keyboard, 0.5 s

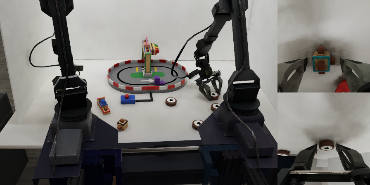R 360 692 1050, 33 87 -37, 75 0 66, 66. L -304 686 993, -1 100 1, 97 1 -24, 65. Camera 713, 0 55 84, 100 0 0

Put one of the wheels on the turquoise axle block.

R> d1 x56 L> x65
